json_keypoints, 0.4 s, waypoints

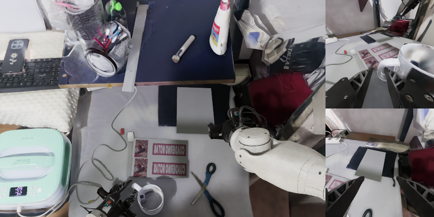R 509 -199 162, 65 16 -74, 24 -97 1, 82. L 313 102 54, 73 -51 -45, -58 -82 0, 27. Camera 102 -8 1051, 46 1 -89, 3 -100 0
{"right": {"points": [430.4, -218.3, 250.5, 496.4, -150.1, 161.2, 521.0, -248.7, 161.9]}, "left": {"points": [225.9, 163.7, 108.7, 299.7, 82.9, 54.1, 327.0, 121.7, 54.2]}}

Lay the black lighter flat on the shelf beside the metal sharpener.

{"right": {"points": [430.2, -218.1, 250.7, 496.1, -149.5, 161.4, 520.9, -248.8, 162.1]}, "left": {"points": [202.1, 179.6, 129.9, 276.9, 97.5, 78.6, 304.6, 136.9, 78.4]}}
